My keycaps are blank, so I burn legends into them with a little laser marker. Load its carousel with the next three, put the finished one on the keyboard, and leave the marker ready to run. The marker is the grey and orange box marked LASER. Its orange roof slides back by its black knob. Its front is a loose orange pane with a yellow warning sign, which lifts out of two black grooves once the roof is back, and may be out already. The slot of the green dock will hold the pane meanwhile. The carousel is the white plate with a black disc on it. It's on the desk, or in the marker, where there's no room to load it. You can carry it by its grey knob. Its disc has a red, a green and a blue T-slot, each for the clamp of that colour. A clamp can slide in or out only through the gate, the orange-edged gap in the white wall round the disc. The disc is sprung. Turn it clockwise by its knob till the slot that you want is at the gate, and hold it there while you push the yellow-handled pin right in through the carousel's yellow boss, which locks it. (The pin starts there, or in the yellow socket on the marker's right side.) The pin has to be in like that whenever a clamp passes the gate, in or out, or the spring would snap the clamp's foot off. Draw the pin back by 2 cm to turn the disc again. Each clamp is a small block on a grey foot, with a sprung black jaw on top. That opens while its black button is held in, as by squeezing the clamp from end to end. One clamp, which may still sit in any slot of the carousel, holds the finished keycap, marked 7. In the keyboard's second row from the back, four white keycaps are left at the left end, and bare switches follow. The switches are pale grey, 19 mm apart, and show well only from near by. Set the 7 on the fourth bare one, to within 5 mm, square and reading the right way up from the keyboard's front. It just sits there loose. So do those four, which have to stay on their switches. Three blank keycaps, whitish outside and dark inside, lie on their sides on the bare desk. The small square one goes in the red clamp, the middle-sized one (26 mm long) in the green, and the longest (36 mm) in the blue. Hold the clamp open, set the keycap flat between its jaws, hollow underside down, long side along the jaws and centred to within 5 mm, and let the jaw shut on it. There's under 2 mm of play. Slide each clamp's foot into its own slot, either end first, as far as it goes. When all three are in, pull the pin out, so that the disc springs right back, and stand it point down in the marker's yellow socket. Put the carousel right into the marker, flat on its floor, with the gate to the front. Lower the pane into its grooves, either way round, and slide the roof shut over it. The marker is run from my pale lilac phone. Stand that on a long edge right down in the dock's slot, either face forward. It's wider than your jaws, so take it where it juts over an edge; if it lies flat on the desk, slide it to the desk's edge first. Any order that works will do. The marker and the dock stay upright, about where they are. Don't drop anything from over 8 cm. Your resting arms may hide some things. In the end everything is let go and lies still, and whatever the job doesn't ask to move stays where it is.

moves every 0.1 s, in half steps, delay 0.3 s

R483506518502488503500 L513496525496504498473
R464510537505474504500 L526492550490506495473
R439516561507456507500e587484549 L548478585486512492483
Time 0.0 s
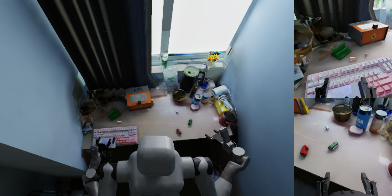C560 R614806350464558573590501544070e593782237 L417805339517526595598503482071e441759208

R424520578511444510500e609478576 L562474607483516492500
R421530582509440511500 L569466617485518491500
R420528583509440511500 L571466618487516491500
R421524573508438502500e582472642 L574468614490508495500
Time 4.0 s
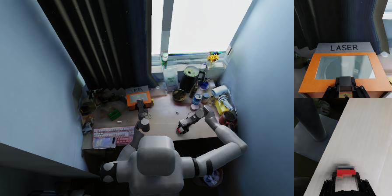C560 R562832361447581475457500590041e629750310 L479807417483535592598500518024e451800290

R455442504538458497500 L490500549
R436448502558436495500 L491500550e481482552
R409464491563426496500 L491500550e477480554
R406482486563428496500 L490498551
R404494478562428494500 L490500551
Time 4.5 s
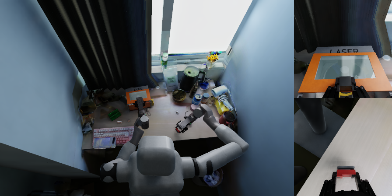C560 R557826361455587480438486577041e629748310 L478807424483535592598500518024e451798295

R404496475560426493500 L490500551
R402496472560426493500 L491500543
R403496473561426495500 L493500535e486480537
R401498470558426495500 L495500526e481480533
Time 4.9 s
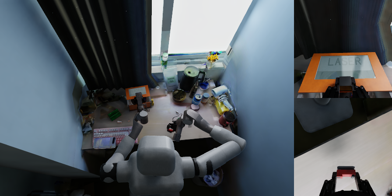C560 R540823360465594502409466524041e627749313 L476807434483535592598500518024e449795304

R403500469558428495500 L496500524
R409506467555430494500 L497500514
R417516465552434493500 L499500506
R443532469536454497500
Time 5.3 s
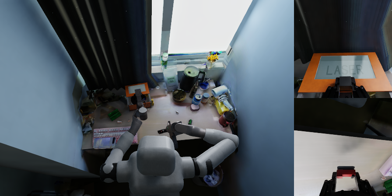C560 R521822358463589527412476460041e622755318 L475807441483535592598500518024e448791311

R468546471518472498500e487530494 Le483492511
R489540486508490497500e492524491 Le479490511
R497532488
R498514497
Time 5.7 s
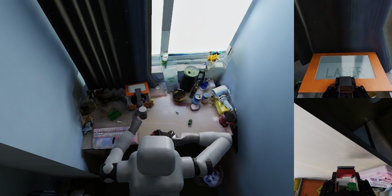C560 R507826353453579539434498425041e617760321 L475807442483535592598500518024e447790312

R500506500
hold
hold
hold
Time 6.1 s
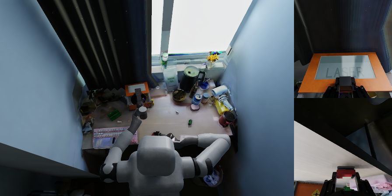C560 R506831352453579539436500423041e616763320 L475807442483535592598500518024e445789313

hold
hold
R502502499500500500522 L500500500500500500520
R502502499500500500522 L500500500500500500520
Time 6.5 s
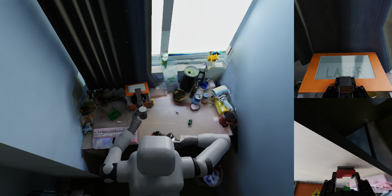C560 R506831352453579539436500423041e616763320 L475807442483535592598500518024e445789314

R501502497500500500515 L500500500500500500515
hold
hold
hold
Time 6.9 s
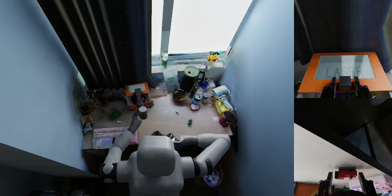C560 R506831351453579539437500423061e616763320 L475808442483535592598500518043e445789313

hold
R504474500 L501478487
R509448499497502499500 L504454472
R536440534485524498483 L508452460492528505475
R561444571472544496483 L507466455483552511475
R576462596466556495488 L490480454478568518483
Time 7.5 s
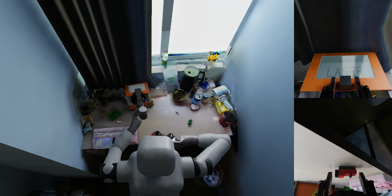C560 R507829351453580538436499423061e617762320 L475805440483535592598501518043e442789313

R583478604465562493500 L494488457475580520500
R589494605464564494500e493486519 L485490460476578522500
R588502603464564494500e489484524 L483490466476574522500
R590508599461564494500 L485494469478570521500
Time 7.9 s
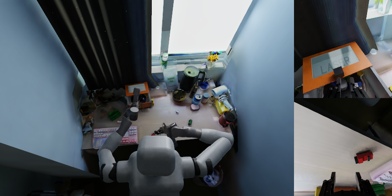C560 R520821362468590531415487449045e618758321 L479801431518549586597507476019e424785310

R589506598461564494500 L479496473479566523500
R589506600461566494500 L481496474479566523500
R587506599461564494500 L483496473478568521500
R580506591464560494500e448428568 L488508477479562520500
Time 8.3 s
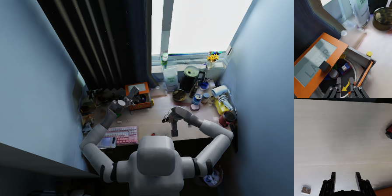C560 R538823380483598514401483496045e615754327 L479801422551566555567509427019e404763316

R584504589467556492500 L492522484483552518500
R565498570476540492500 L499534494489528509500
R547498553486528492500 L501540506498506504500
R521498527495512496500 L501528502
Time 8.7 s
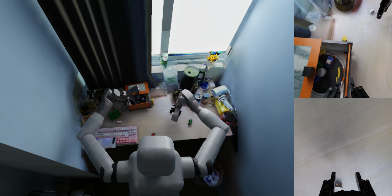C560 R554826396487599490410492542045e607746337 L478802415559579517525502403019e405748326

R509498511 L501514497
hold
R497498502
R497498502
